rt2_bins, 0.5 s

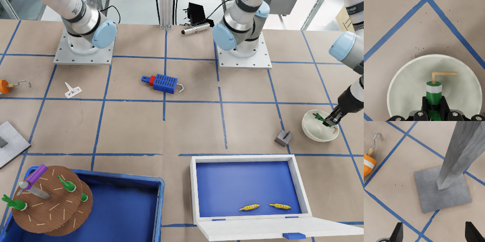R 538 -665 221, -21 28 -94, 82 58 -2, 78. L 456 604 88, 0 0 -100, 72 -69 0, 18. Camera 878 10 813, -50 6 -86, 2 100 6

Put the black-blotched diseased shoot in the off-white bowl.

0 33 117 78 135 131 90 28 128 128 128 128 128 128 255
